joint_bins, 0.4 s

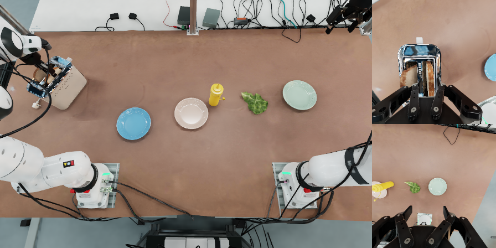R joints 0 3 -4 -90 -1 83 -9, 526 -568 442, -16 -1 -99, 8 -100 -1, 88. L joints 16 6 9 -121 -1 126 53, 511 750 216, 0 0 -100, -48 -88 0, 46. Camera -59 32 1042, 32 1 -95, -1 -100 -2

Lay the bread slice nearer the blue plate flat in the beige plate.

128 128 128 128 128 128 128 254 128 128 128 128 128 128 128 133
